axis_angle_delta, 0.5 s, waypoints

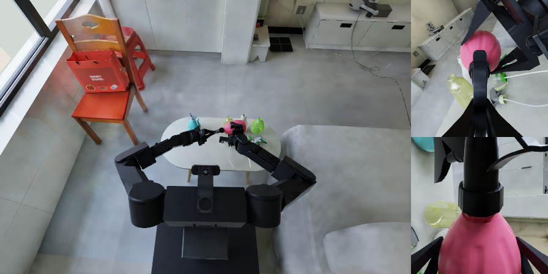R 498 -142 215, 88 30 -37, 41 -7 91, 80. L 467 -36 221, 39 -89 -25, -88 -28 -38, 11. Camera -168 -9 1261, 50 1 -86, 1 -100 -1

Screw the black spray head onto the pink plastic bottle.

right position: -0.4 1.0 0.0; rotation: 0.71 0.02 0.71 1.6; gripper: 6.2
left position: 0.6 0.2 0.4; rotation: 0.42 -0.87 -0.26 24.4; gripper: 0.0
